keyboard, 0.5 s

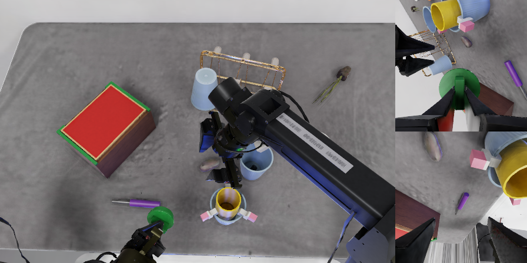R 1 680 255, -46 88 -11, 21 -1 -98, 66. L -96 649 113, 33 58 75, -52 77 -37, 11. Camera 864, -2 90 44, 100 3 0

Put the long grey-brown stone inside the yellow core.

R> a16 f46 w27 i4 q5 l16 L> x11
